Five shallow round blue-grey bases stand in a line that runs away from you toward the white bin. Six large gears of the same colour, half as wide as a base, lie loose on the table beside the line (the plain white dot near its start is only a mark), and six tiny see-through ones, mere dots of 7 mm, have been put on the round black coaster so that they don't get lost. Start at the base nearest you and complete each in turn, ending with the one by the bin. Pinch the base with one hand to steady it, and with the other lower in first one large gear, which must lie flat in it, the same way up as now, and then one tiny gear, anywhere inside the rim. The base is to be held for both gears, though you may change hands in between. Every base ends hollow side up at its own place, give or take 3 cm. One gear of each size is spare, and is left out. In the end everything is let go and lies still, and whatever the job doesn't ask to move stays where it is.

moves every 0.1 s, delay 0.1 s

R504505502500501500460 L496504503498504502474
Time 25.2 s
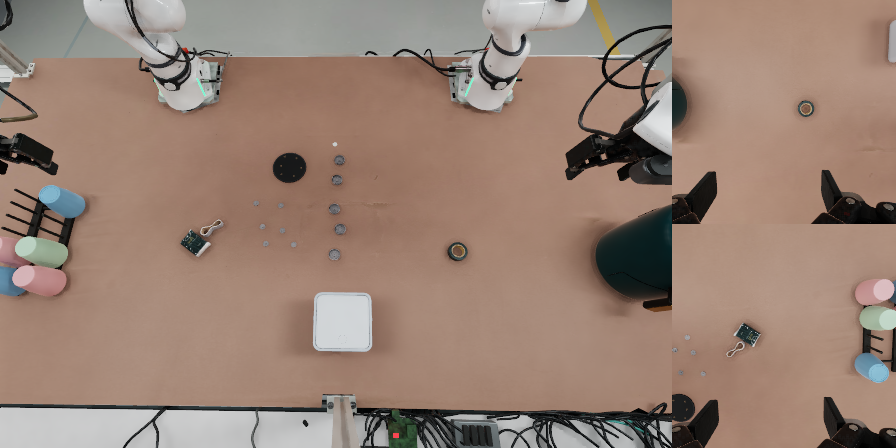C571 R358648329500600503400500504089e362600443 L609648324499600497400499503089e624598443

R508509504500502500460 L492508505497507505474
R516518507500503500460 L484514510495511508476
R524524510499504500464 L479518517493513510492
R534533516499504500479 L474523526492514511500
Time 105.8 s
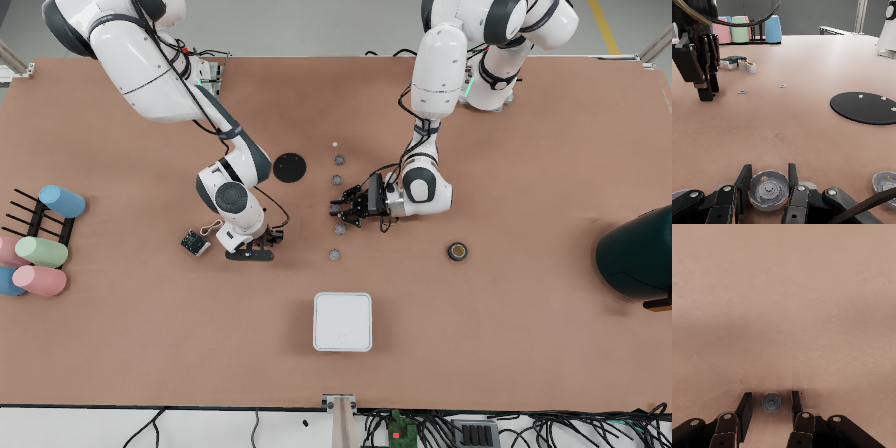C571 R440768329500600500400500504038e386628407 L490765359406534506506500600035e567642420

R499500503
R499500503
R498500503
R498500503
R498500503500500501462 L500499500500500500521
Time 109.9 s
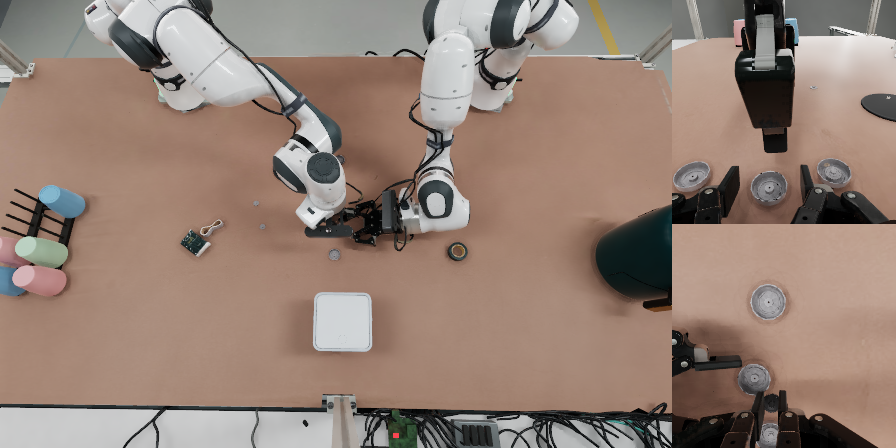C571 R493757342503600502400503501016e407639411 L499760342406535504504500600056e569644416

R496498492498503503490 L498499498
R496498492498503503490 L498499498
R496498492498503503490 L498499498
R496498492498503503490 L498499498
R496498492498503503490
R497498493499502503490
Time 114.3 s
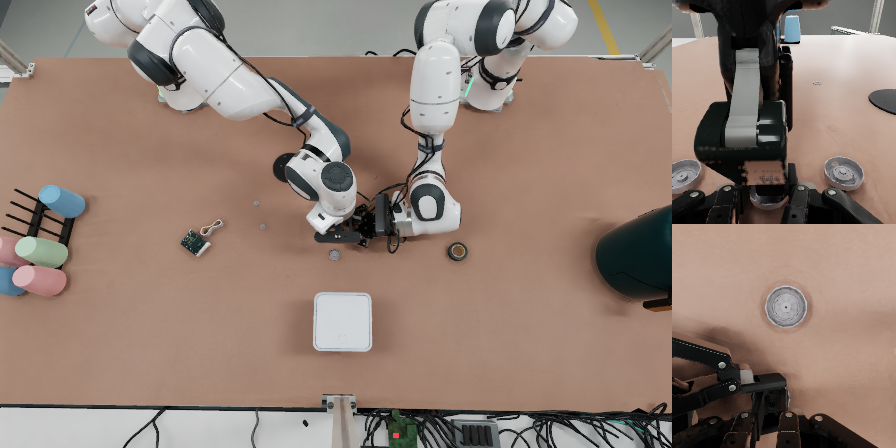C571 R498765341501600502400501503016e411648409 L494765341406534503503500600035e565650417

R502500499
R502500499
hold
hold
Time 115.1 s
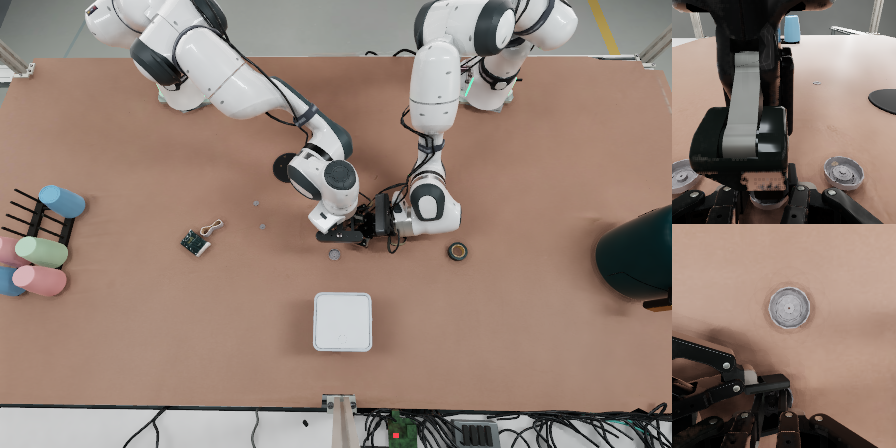C571 R498765340500600500400500503016e412649410 L494765342406534503503500600035e565650417

R500499501500500500507
hold
R498497501
R495495501
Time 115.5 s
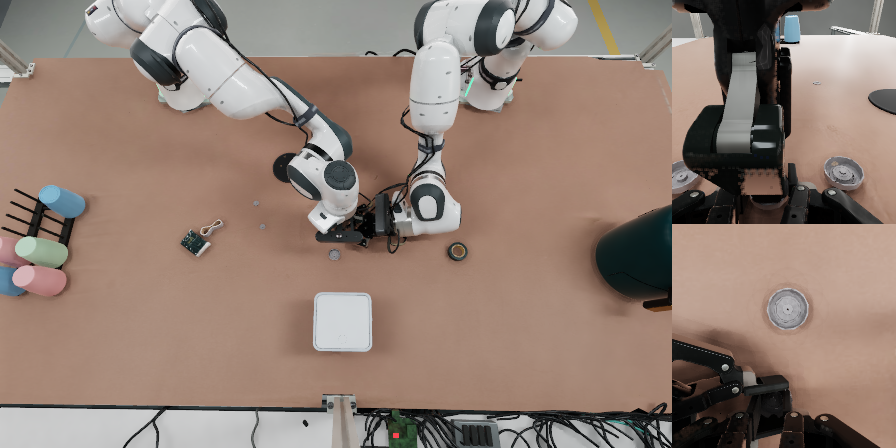C571 R498765340500600500400500503023e412649410 L494765342406534503503500600035e565650417

R491491501
R487486501
R481479502
R475474504
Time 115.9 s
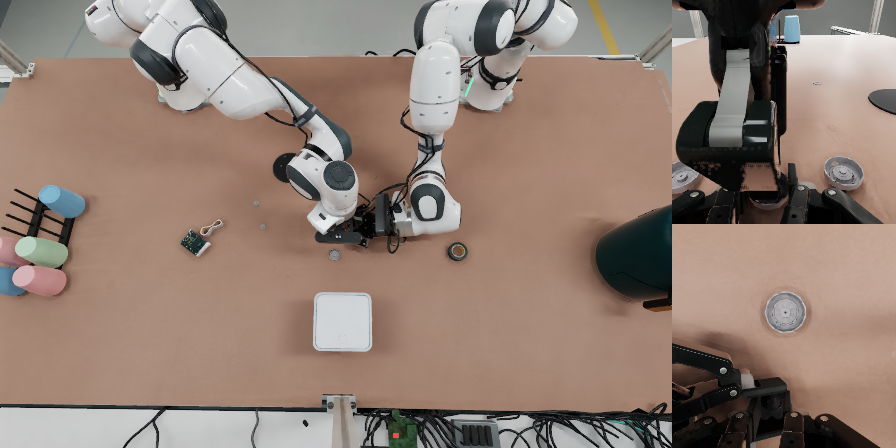C571 R498764339499600500400499504023e412648410 L494765342406534503503500600035e565650417

R463468514
R454463523
R449468544501499499504
R449475564
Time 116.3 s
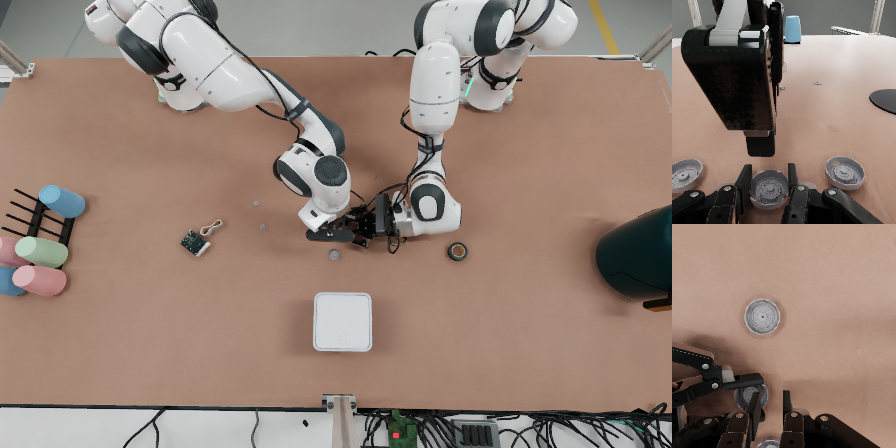C571 R491758339498600499400498505023e408640412 L494765341406534503503500600035e565650417

R451484582502498498500
R452490591
R452493593
R452493592
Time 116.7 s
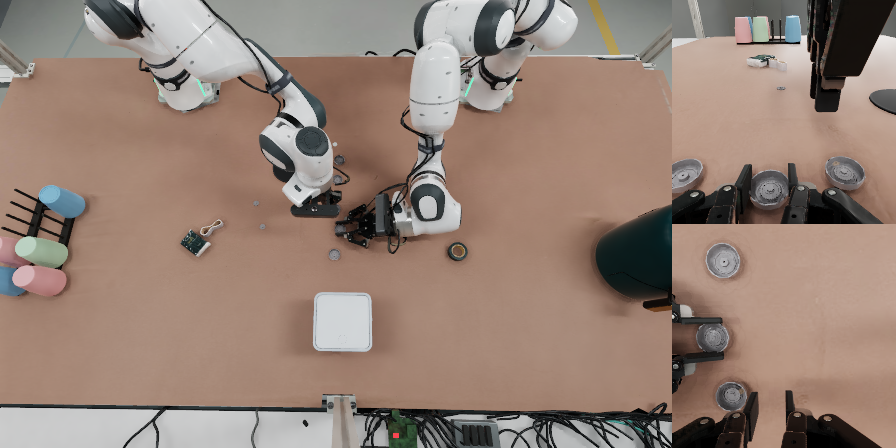C571 R481755357498600499400498502027e401624419 L494765341406534503503500600035e565650417

R452492589
R452492587
R453492585
R453493584
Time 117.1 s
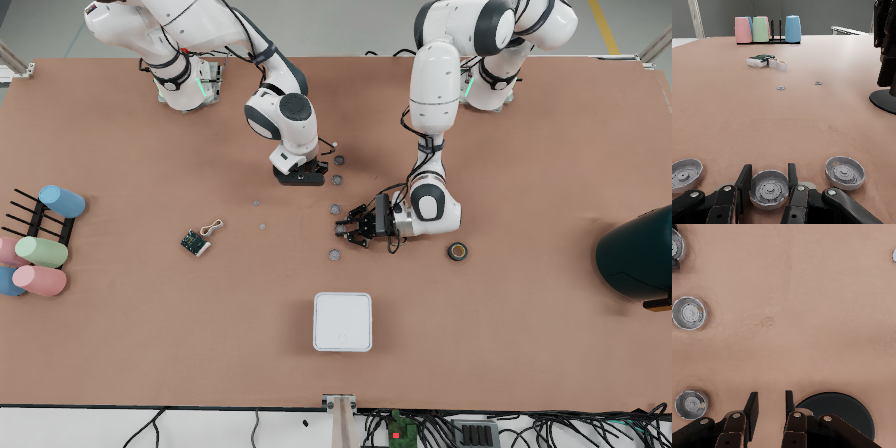C571 R471755380498600501400498502027e395613430 L494765341406534503503500600035e565650417

R458502576499502498500
R463510567499502498500
R474518545499502498500
R484522524
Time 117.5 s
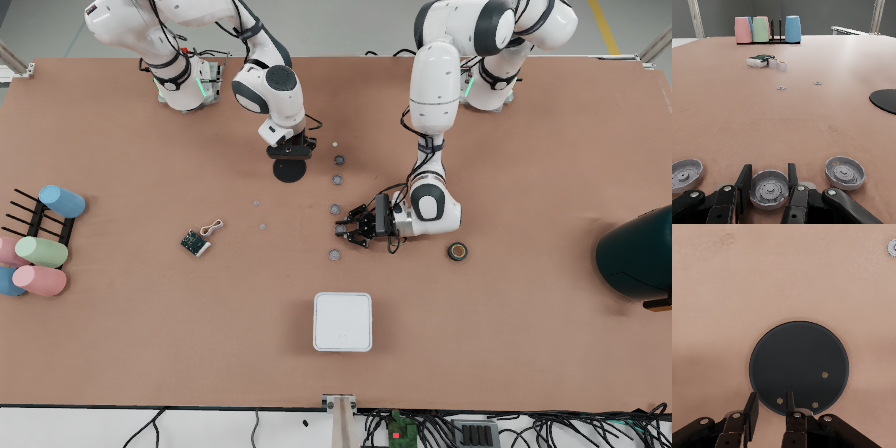C571 R462759403498600501400498502027e391607439 L494765341406534503503500600035e565650417

R491520508
R496518500
R498516499
R500514500
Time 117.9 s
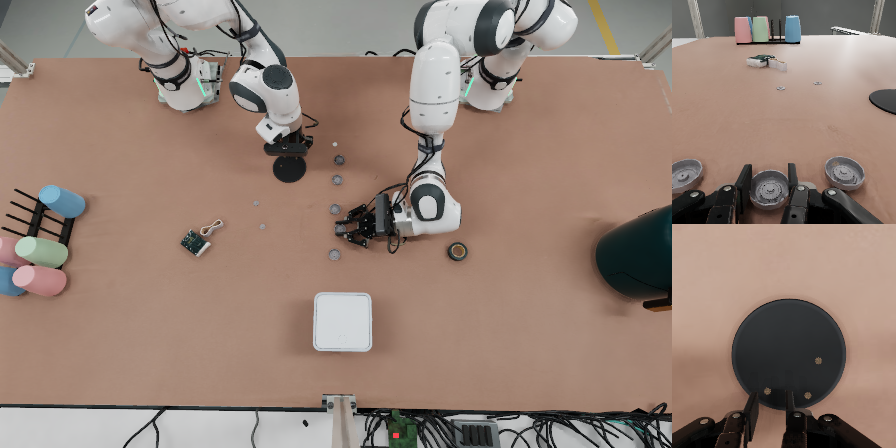C571 R461763405498600501400498503027e393608438 L494765341406534503503500600035e565650417

R501510500
R501508500
R500506501
R500505501
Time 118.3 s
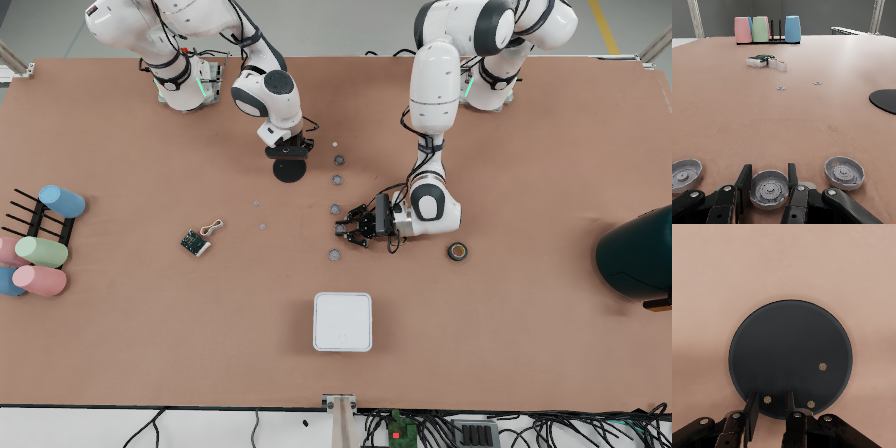C571 R461766404498600501400498503027e394610436 L494765341406534503503500600035e565650417

R499503501
R499502502
R498502502
R498502502
R498502502
R498502502
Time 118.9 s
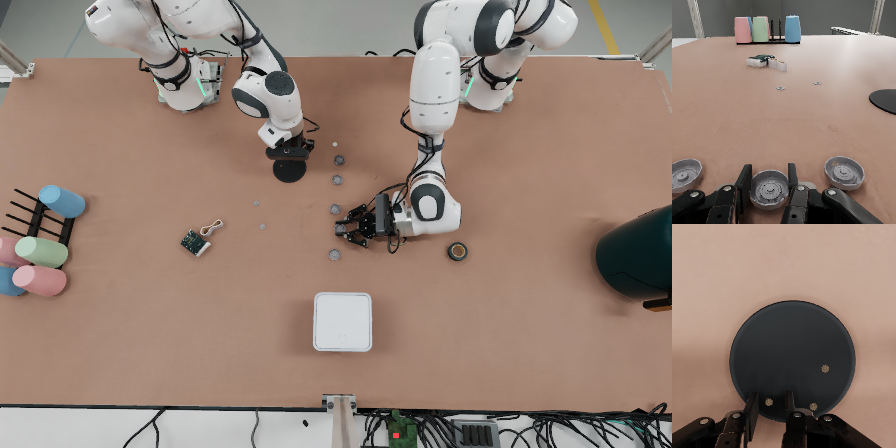C571 R462767404498600501400498503027e395610436 L494765341406534503503500600035e565650417

R497502502
R496502503
R496502503
R495501503
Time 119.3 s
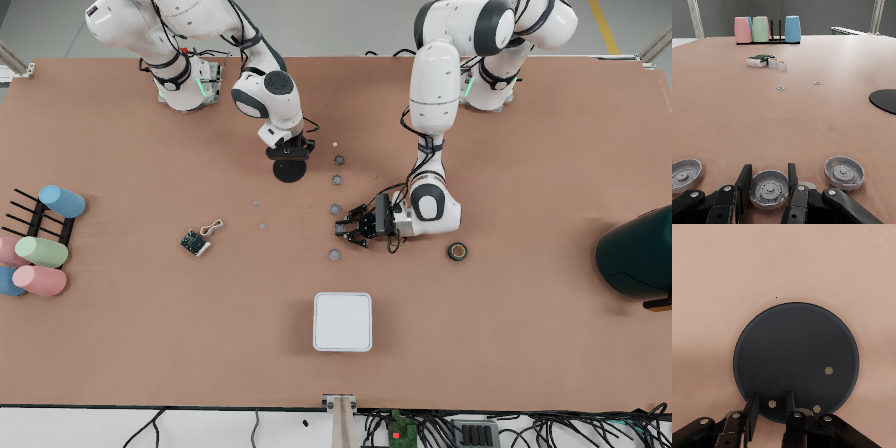C571 R462767404500600500400500503027e395610436 L494765341406534503503500600035e565650417

R495501504
R495501504
R495501504
R495502504500500500473
R495502504500500500473
R495502504500500500473
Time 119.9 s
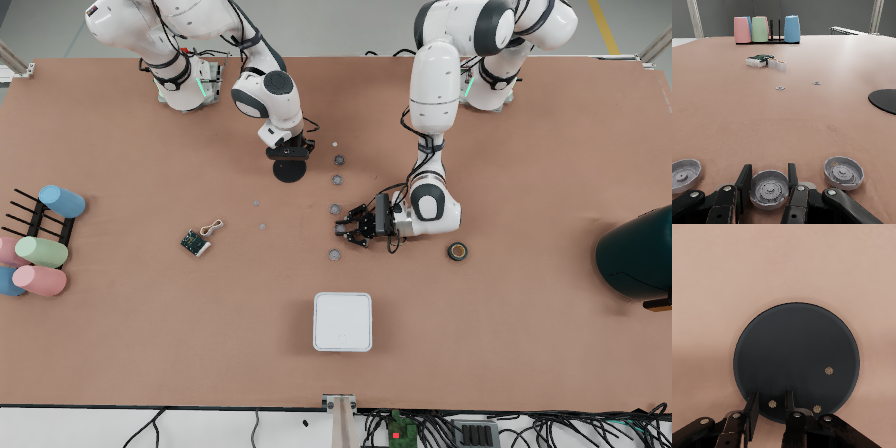C571 R462767403500600500400500503020e395610436 L494765342406534503503500600035e565650417

R495502504500500501488
R495502504500500501495
R495502504500500501495
R495495504501500500495
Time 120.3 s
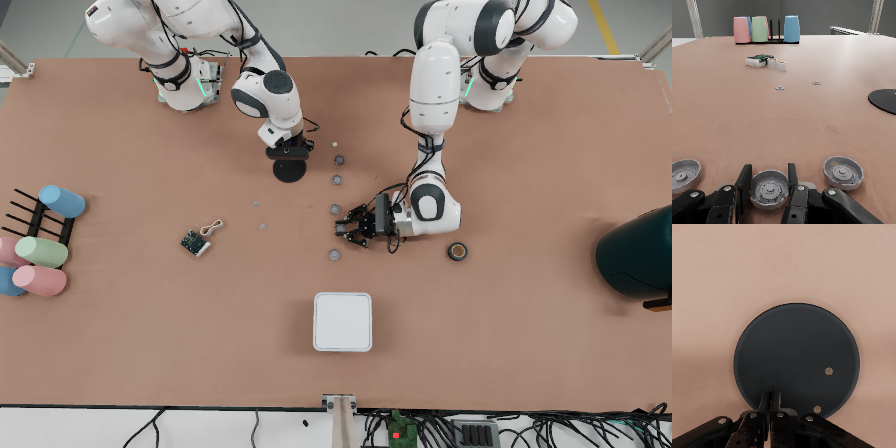C571 R462767403500600500400500503005e395610436 L494765342406534503504500600035e565650417

R495488504
R497474498
R499460493
R507455472
R515456452
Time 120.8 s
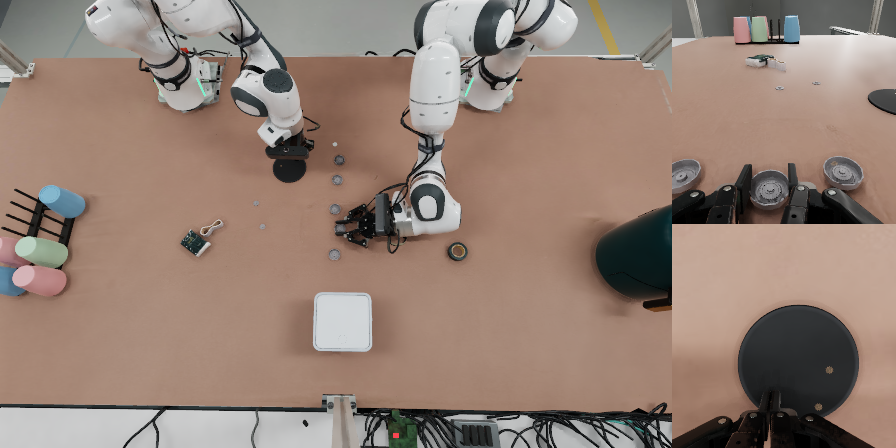C571 R463763402501600500400501504005e394609436 L494765342406534503504500600035e565650417

R522466437
R526478431
R530489429503498501495
R533498429504498501495
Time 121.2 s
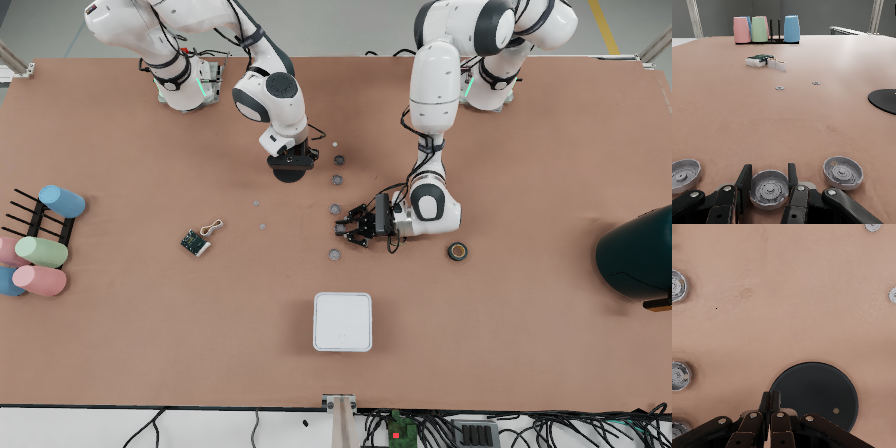C571 R468753384500600496400500505005e392609435 L494765342406534503504500600035e565650417

R535502428505498500495
R536502427504498500495
R536501426504498500495
R537500425504498500495
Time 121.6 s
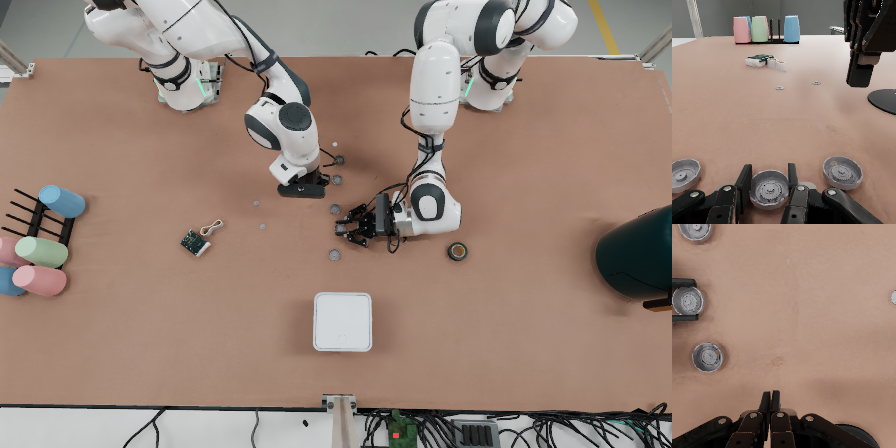C571 R476752363500600497400500506005e397618425 L494765342406534503504500600035e565650417

R540505433504497500495
R542511440503497500495
R540518460503497500495
R536523477503497500495
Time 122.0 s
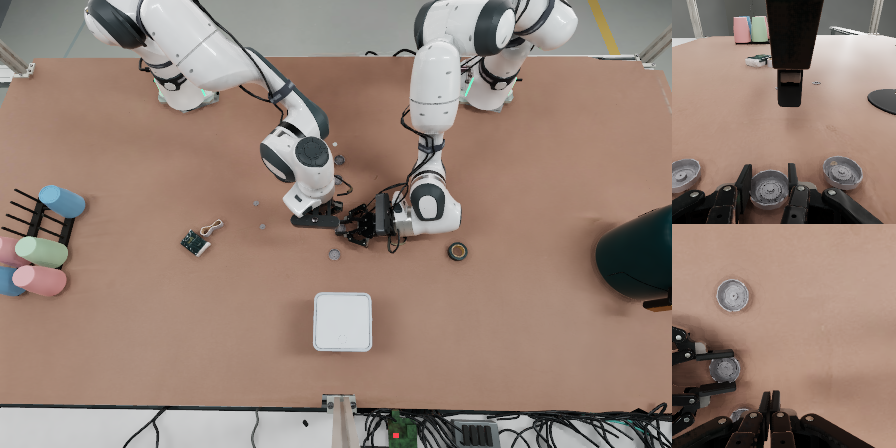C571 R485754344500600498400500506005e404631415 L494765342406534503504500600035e565650417

R529521491503497500495
R522516497502497500495
R515508498502497500495
R510503498502497501495
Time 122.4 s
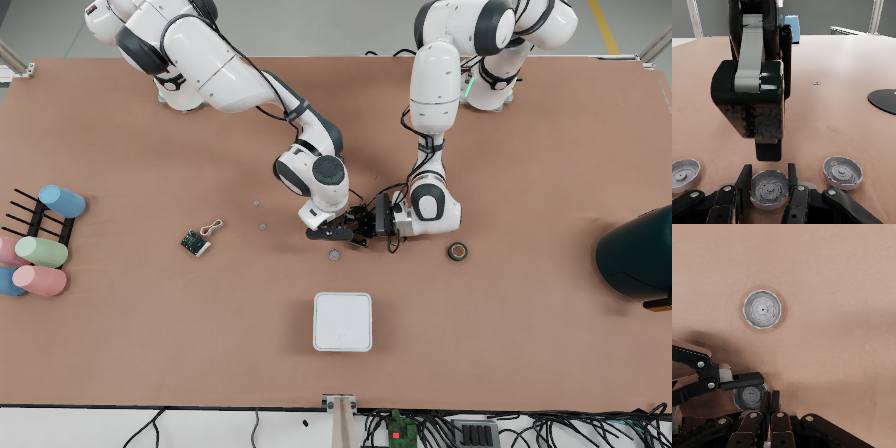C571 R493763341500600499400500505005e409642410 L494765342406534503504500600035e565650417

R507499498
R506499498
R506498499
R505499499
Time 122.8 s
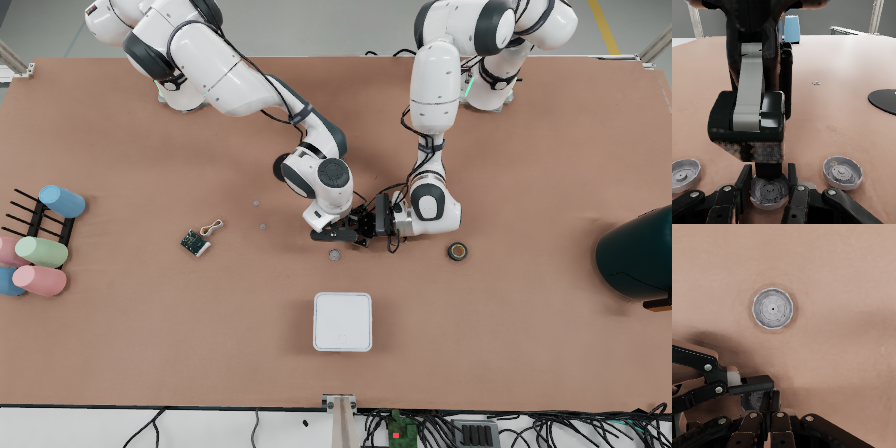C571 R495765340500600499400500505005e411645410 L494765342406534503503500600035e565650417

R504498499
R504498499
R503498499
R502498500
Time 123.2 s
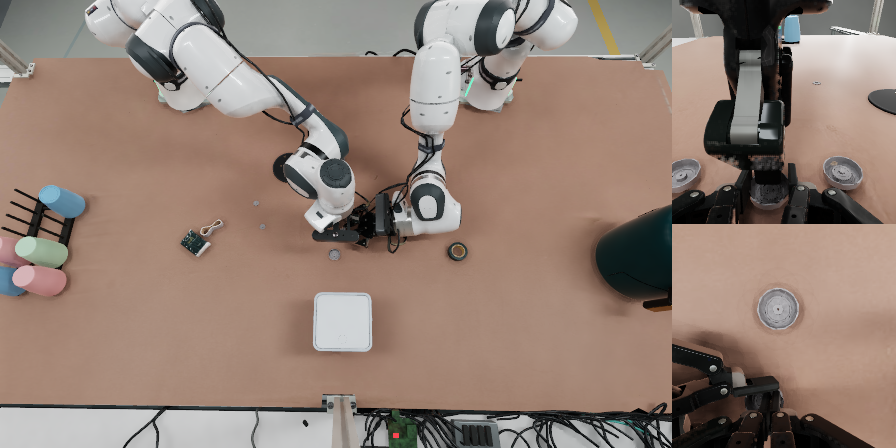C571 R496765340500600499400500504005e412646410 L494765342406534503503500600035e565650417

R501498500
R501498500
R501498500
R501498500
R501498500
R501498500
R501498500
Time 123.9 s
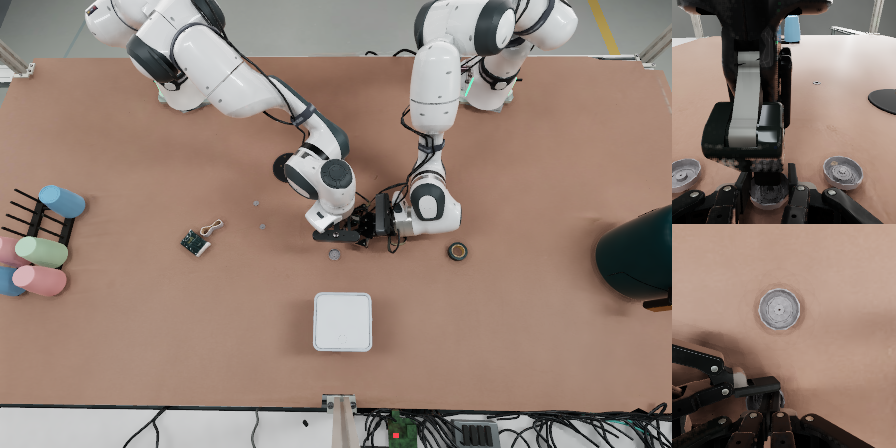C571 R497765340500600499400500504005e412647410 L494765342406534503503500600035e565650417

R501498500
R501498500
R501498501
R501498502
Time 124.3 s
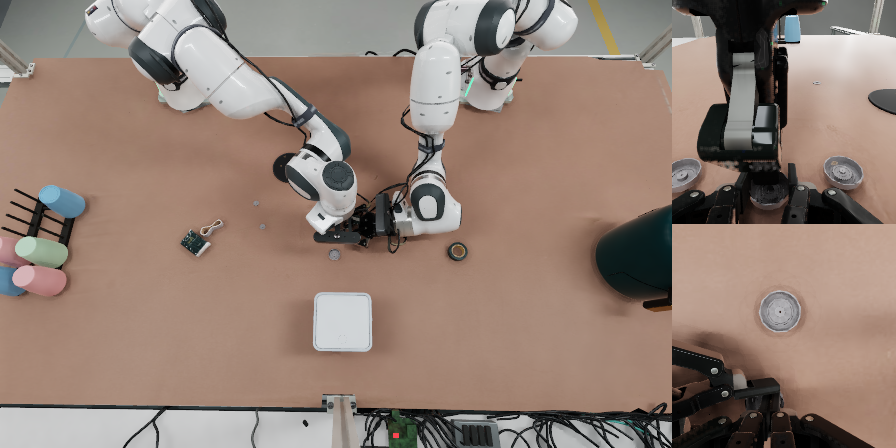C571 R496765340499600500400499503005e412648410 L494765342406534503503500600035e565650417

R501498502500500499514
R501498502500501499508
R501498502500501499508
R501498503
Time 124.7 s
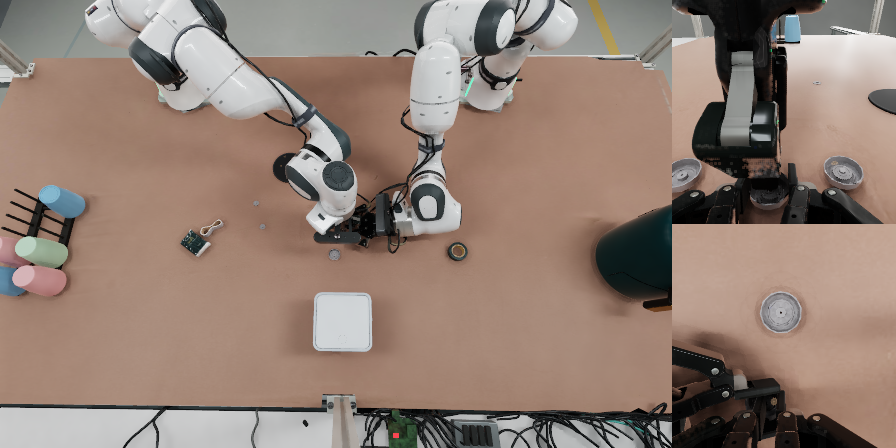C571 R497765340499600500400499503014e412648410 L494765342406534503503500600035e565650417

R499496503
R497494503
R493490503
R489487503
R483481503
R477476504
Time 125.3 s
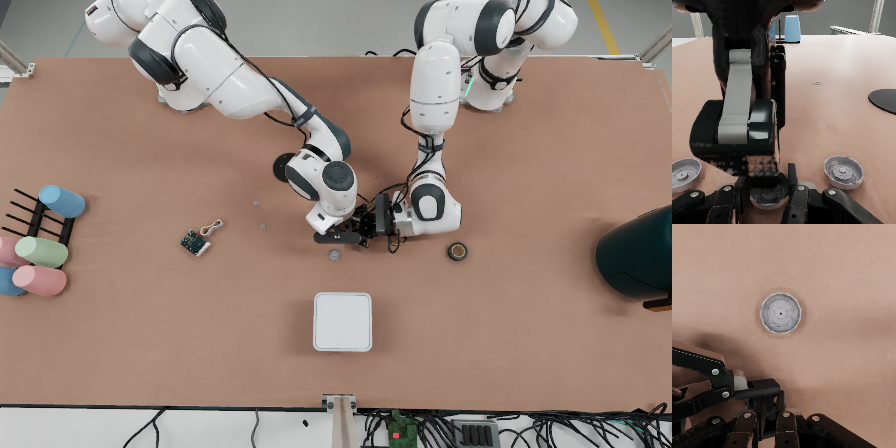C571 R496765339499600500400499503013e412647410 L494765341406534503503500600035e565650417

R467469506
R458463507
R442466511501500499525
R430472516501499498525
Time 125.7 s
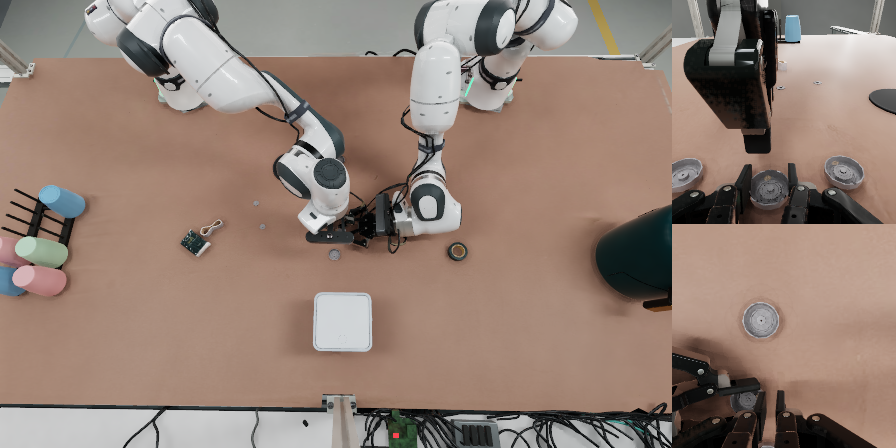C571 R490759338498600499400498503013e408641410 L494765341406534503503500600035e565650417

R421482522501498498525
R417489526502498497513
R415494529502498497500
R416495530501499497500
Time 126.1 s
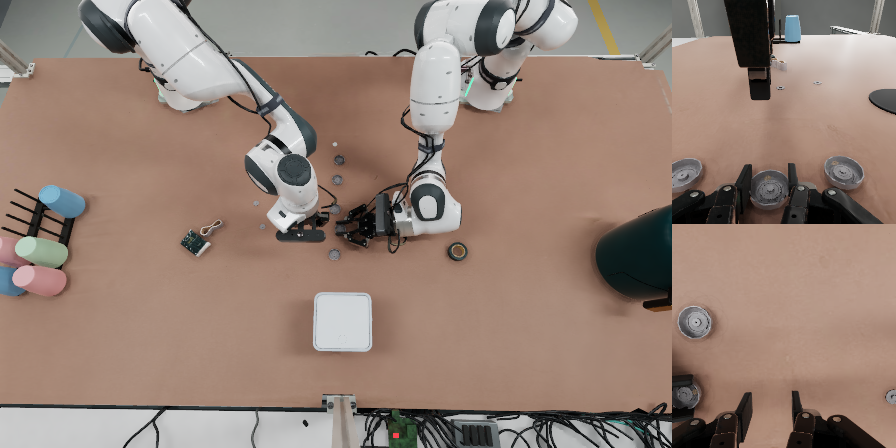C571 R470755338497600500400497500038e398629413 L494765341406534503503500600035e565650417

R418496529501499497500
R419497529500499497500
R431505525500499497500
R441513521
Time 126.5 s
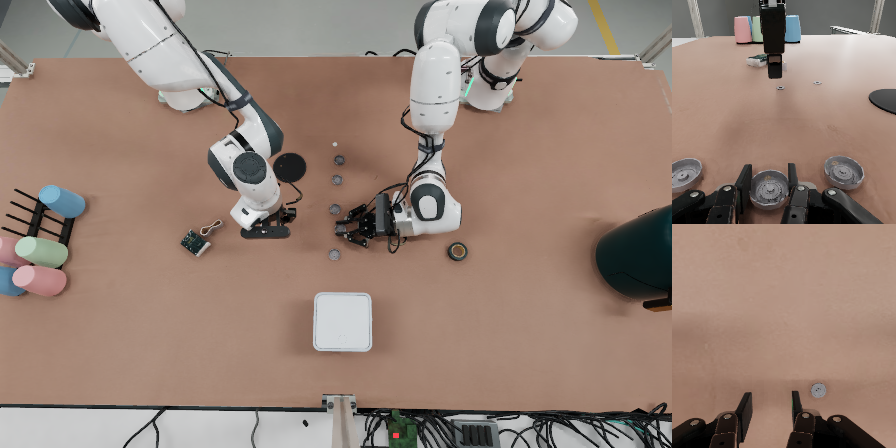C571 R447757342497600501400497497038e388620416 L494765341406534503503500600035e565650417

R464518516
R481521511
R494518507
R500516504
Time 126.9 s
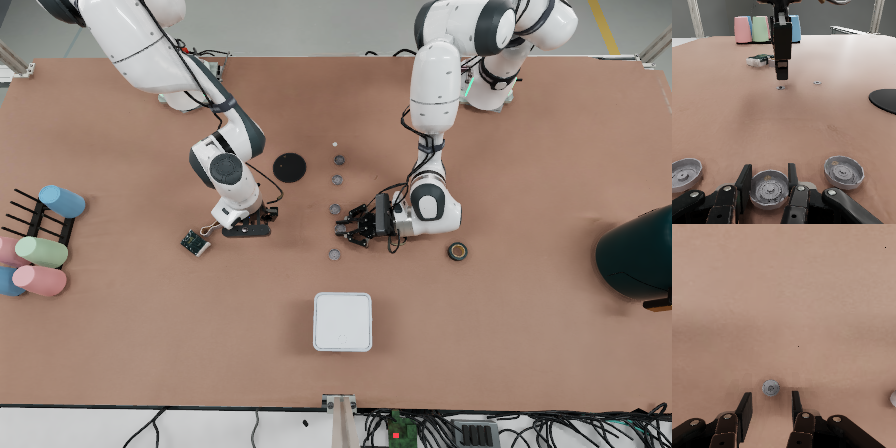C571 R436762344498600501400498496038e384618416 L494765341406534503503500600035e565650417

R500514502
R500511500
R499508499
R499505498
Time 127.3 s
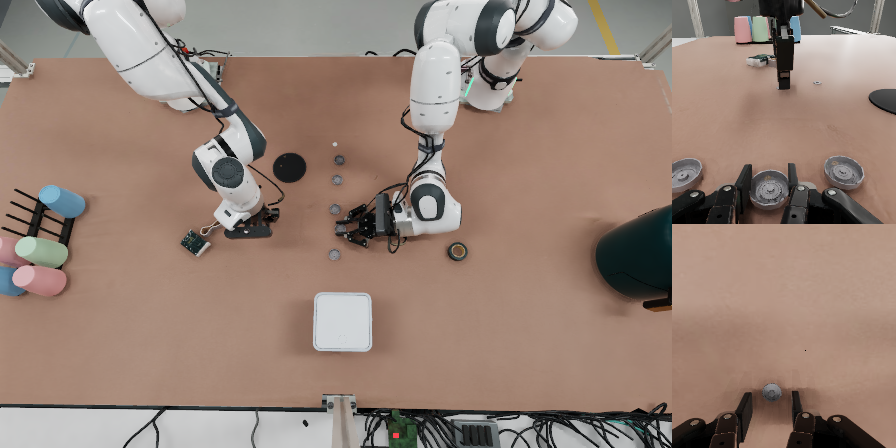C571 R437767345499600502400499496038e385620414 L494765341406534503503500600035e565650417

R499504498
R499503498
R499502499
R498501499
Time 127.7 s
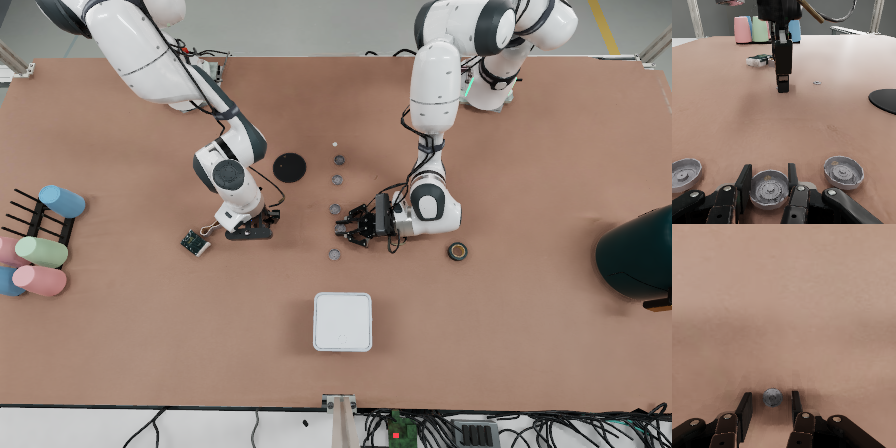C571 R437768345499600502400499496038e385621413 L494765342406534503503500600035e565650417

R498501500
R498501500
R498501500
R498501500
R497501501
R497501503
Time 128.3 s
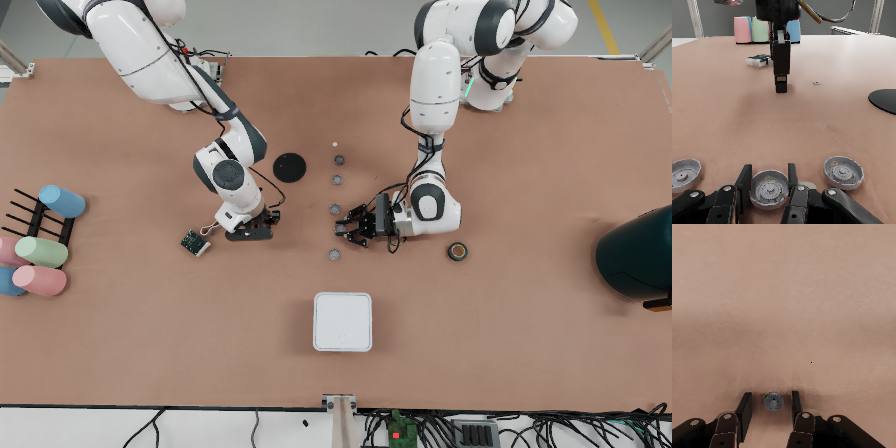C571 R437768344500600501400500496038e385621413 L494765342406534503503500600035e565650417

R497501504
R497501505
R497501505
R497501505
R497501505
R497501505500500500462 L501500500500500500526
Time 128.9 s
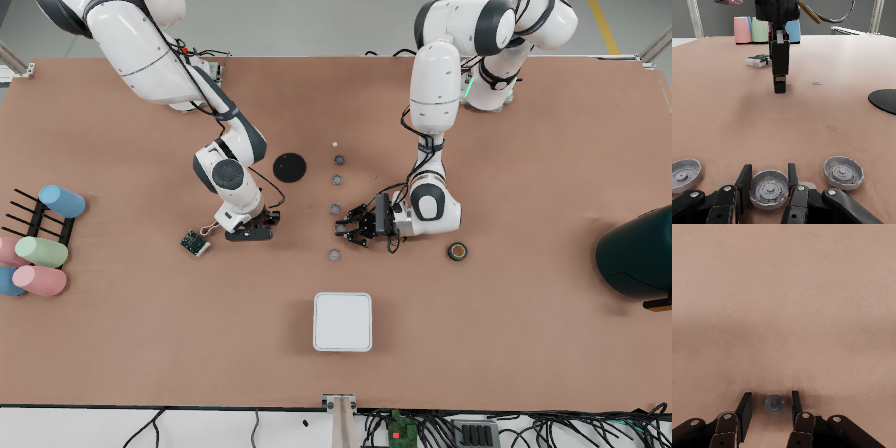C571 R437768343500600500400500496038e385621413 L494765342406534503503500600035e565650417

R497501505500500500462 L501500500500500500526
R497501505500500500462 L501500500500500500526
R497502506501500501477 L501500500500500500519
R497502506501500501483 L502498500500500500507
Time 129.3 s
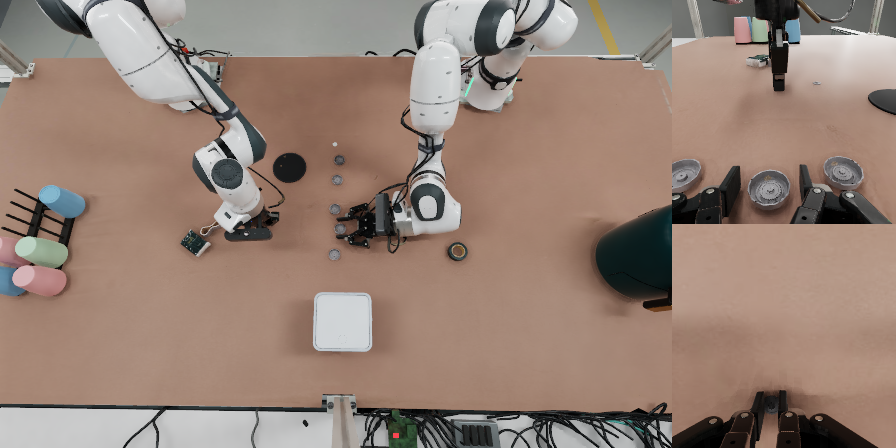C571 R437768343500600499400500496017e385621413 L494765342406534503503500600058e565650417

R497502506501500501483 L504495500
R497495506501500501483 L507491500
R497488506 L510487500
R503473503 L516478499
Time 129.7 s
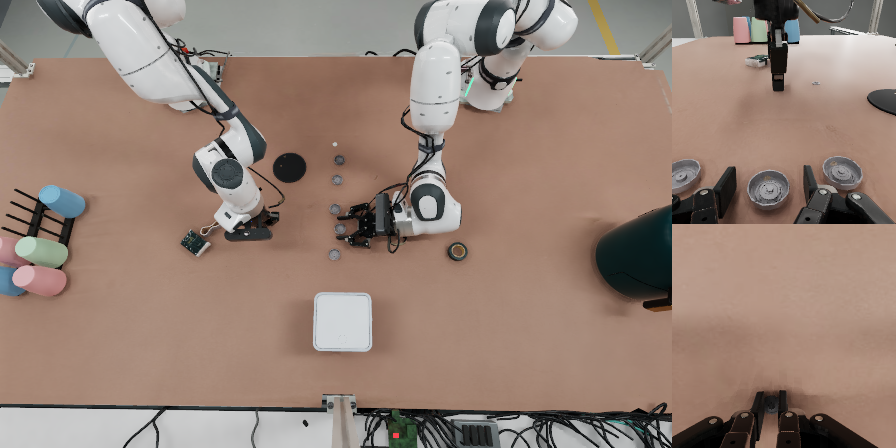C571 R437768343500600499400500496017e385621414 L495765342406534504504500600061e565650417

R509458500 L520471500
R528452489 L521464488501497500500
R547452479 L520461476501496500500
R563462471 L510469459501495500500
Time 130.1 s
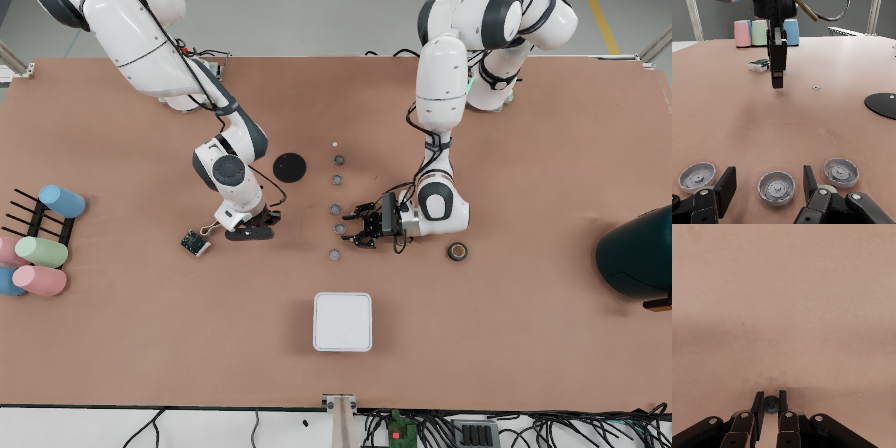C571 R440761340499600498400499495017e386620415 L499759339406534503504501600061e567646417

R572473466502502499490 L500480446502494500500
R577485463503503499490 L490498449502494500500
R578494459504503499490 L483514454502495499500
R575501459504503499490 L481526469502496499500
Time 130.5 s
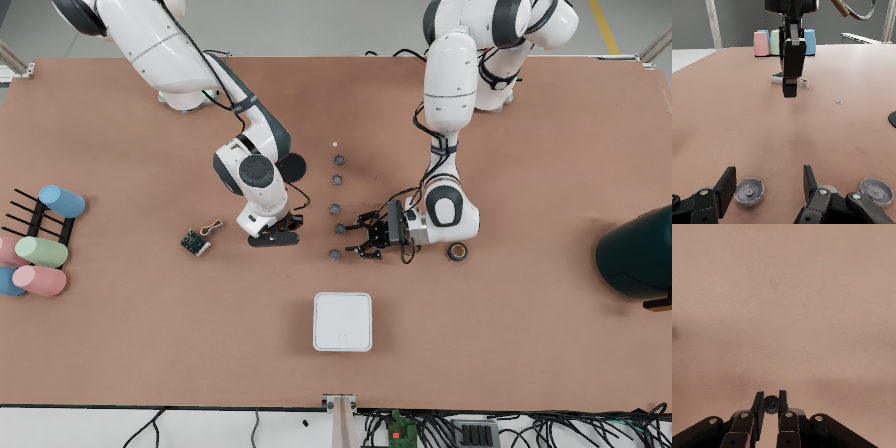C571 R459750332499600497400499493017e392625414 L500751327406533499499502600061e569645415

R572505460503503499490 L480531479502497499500
R560511468503504499490 L483526485502496500500
R548515476502504500490 L486519485502495501500
R534516484502504500490 L490511485501495501500
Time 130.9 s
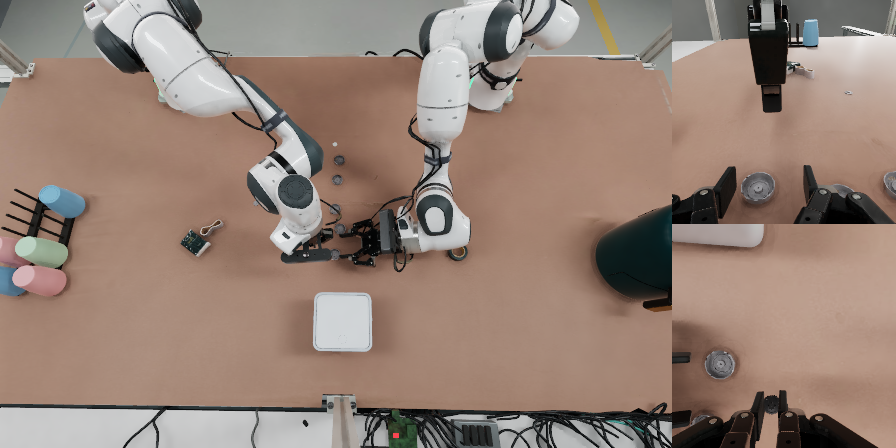C571 R479752323500600499400500493017e402640407 L496758325406535500500501600061e568651413

R524515489501503500490 L493505484501495501500
R515510492501503501490 L495502484501495502500
R510505494501503501490 L495501485502495502500
R505499495501503501490 L496502485502495502500
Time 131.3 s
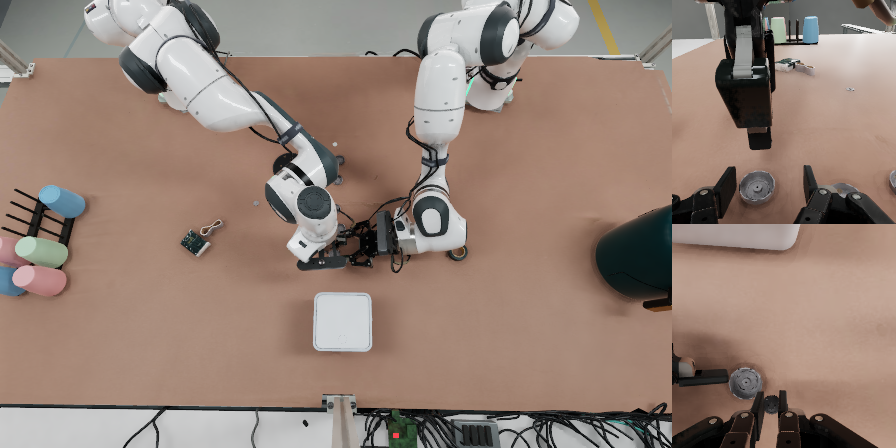C571 R487759321500600499400500494017e408651404 L495759325407536500501501600061e567653412

R502496496501503501490 L496502486502495502500
R500494496501503501490 L496502486501495502500
R498494497501503501490 L496503487501495502500
R498494497501503501490 L496503487501495502500
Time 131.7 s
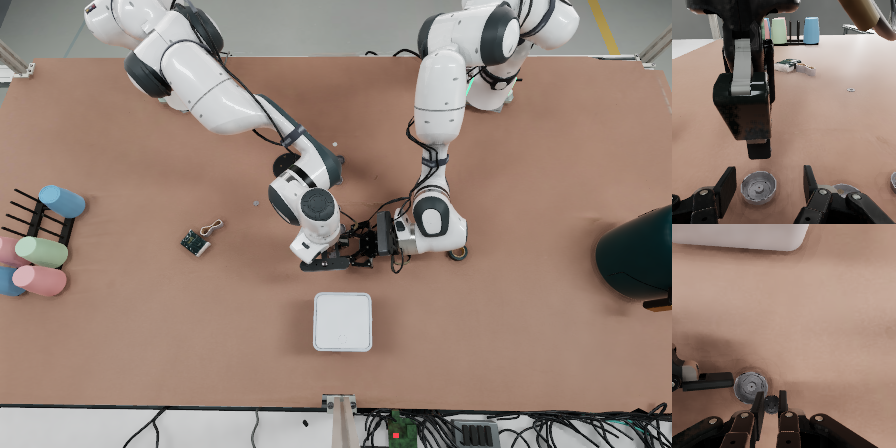C571 R488759320501600499400501494017e408654404 L495759324407536500500501600061e567653412

R498495498502503501490 L496503487501495502500
R498495498502503501490 L496502487501495502500
R499495498501503501490 L496502487501495502500
R499495498501503501490 L496503489501496501500
R499495498501503501490 L497503490501496501500
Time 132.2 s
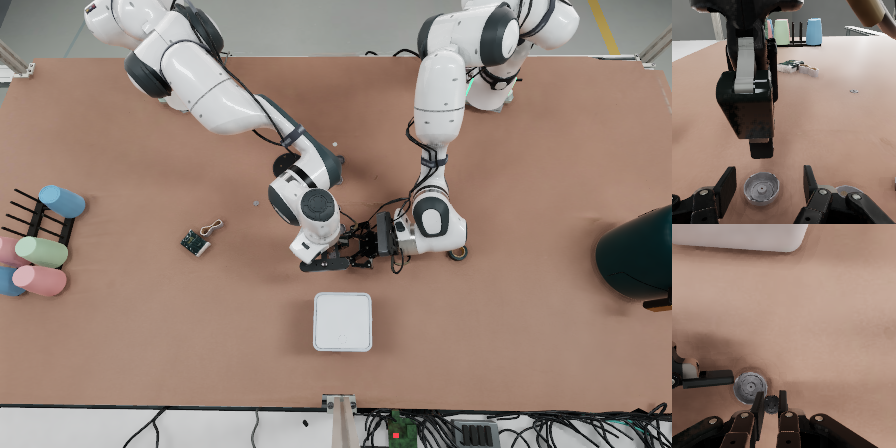C571 R488759320500600499400500494017e409654404 L494759324406535499499501600061e567654412

R499495498501503501490 L497502490502496501500
R499495498501503501490 L497502490502497501500
R499495498501503501490 L497501491501497501500
R499495498501503501490 L497502491501497501500
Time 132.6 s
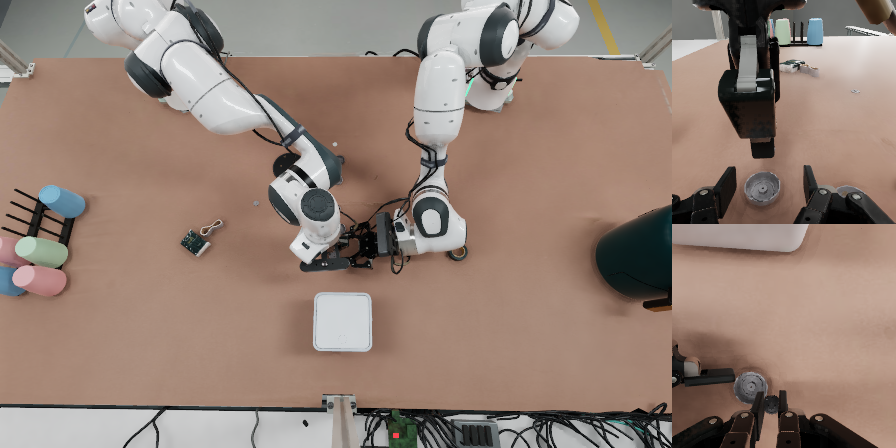C571 R488759320500600499400500494017e409654404 L494760323406535499499501600061e567654412

R499495498 L497502491501497501500
R500497498 L497502492501497501500
L497502492501497501500
L498502492501497501500
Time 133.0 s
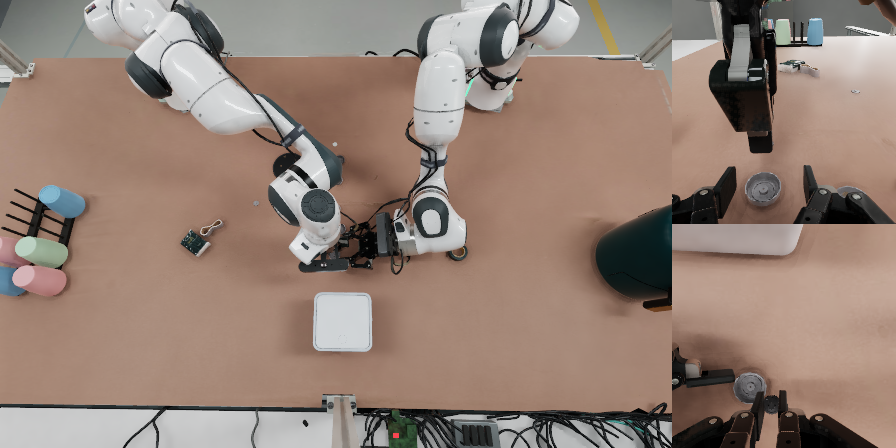C571 R487758319500600500400500496017e409654404 L494760323406535499499501600061e567654412

L498502491501497501500
L498502491501497501500
L498502491501497501500
L497501492501497501500
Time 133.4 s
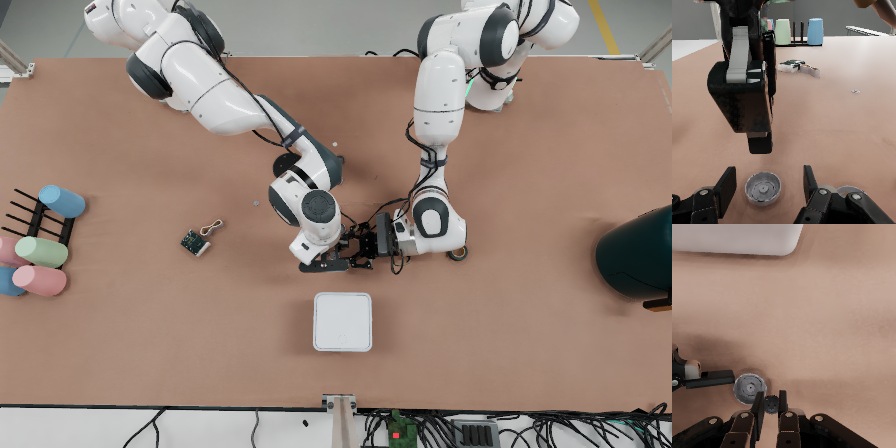C571 R487758319500600500400500496017e409655404 L494760323406535499499501600061e567654412

L497501492501497501500
L497502493
L498502494
L498501494
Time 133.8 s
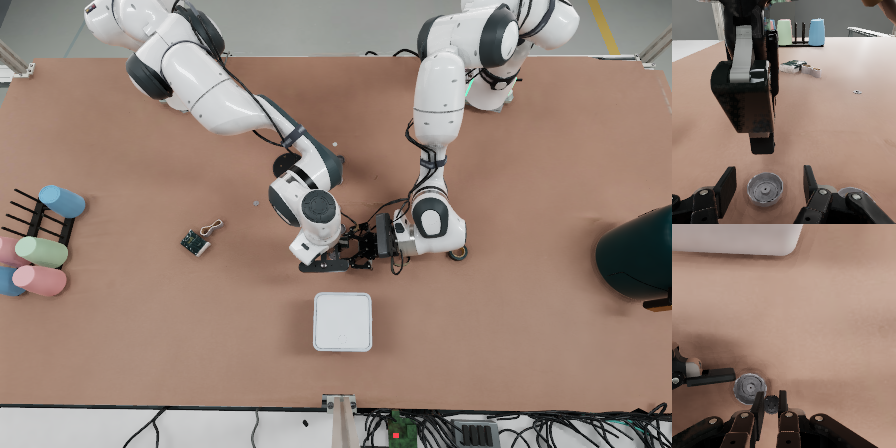C571 R487758319500600500400500496017e409655404 L494760323406535498498501600061e567654412

L498501494
L498501494
L498501494
L498501494
L499501495
L499501497
L500500498
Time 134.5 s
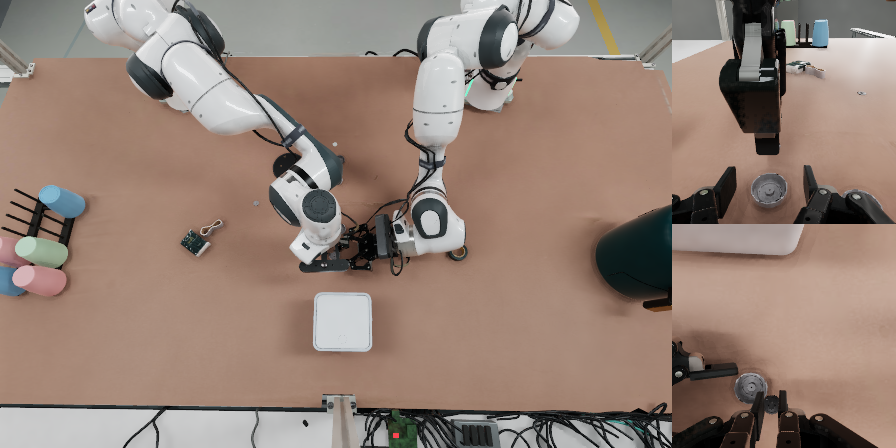C571 R488758319499600500400499496017e409655404 L494760321406534497497500600061e567655412

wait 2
L497504499
L493509499
L492512500
L491513500
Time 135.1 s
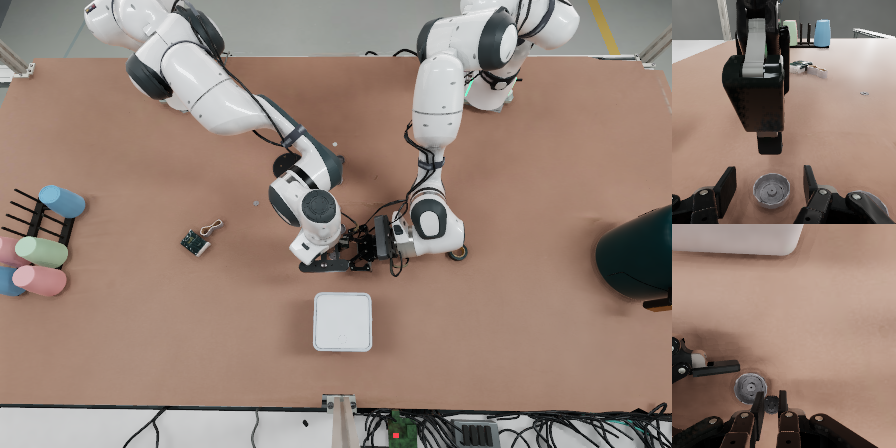C571 R487758319500600500400500496017e409655404 L493761321406534496496500600061e567656411

L493512500
L494509499
L495507498
L496505498
